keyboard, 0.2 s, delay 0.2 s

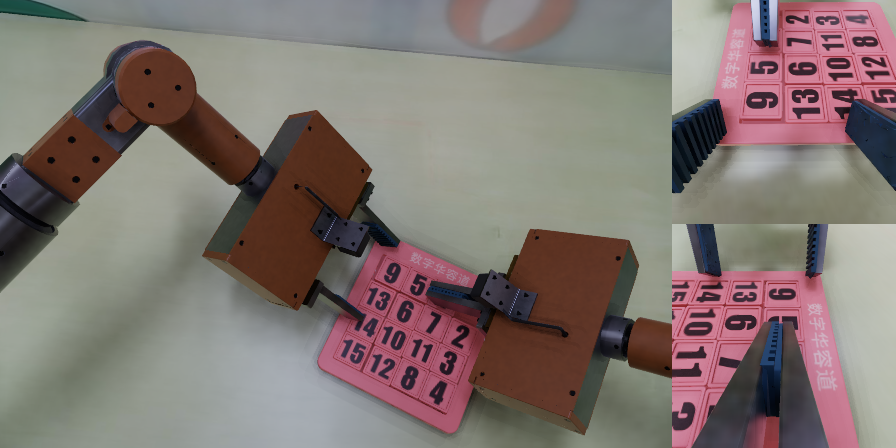R 118 530 131, -69 63 36, 46 -1 89, 0. L 40 530 155, 63 72 -31, -44 0 -90, 79. Camera 556, 1 93 37, 100 -1 0

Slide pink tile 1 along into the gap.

R> a4 r14 s6 L> x1
